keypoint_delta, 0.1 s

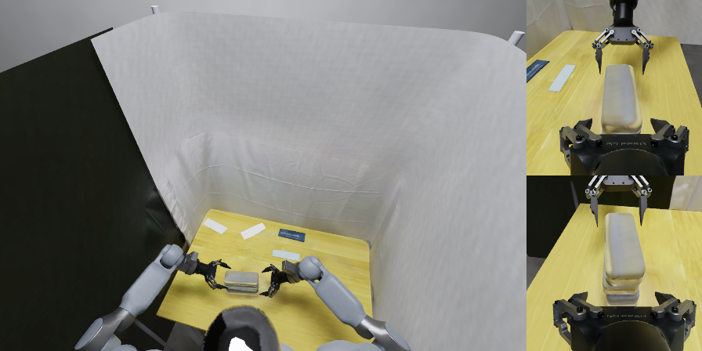R -5 1189 461, -72 69 7, 10 0 99, 102. L -152 1168 476, 81 59 -5, -6 0 -100, 91. Camera 1294, 1 71 71, 100 -1 0

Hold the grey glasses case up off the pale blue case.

R486505501499500501500500501 L516502500500500507499500493
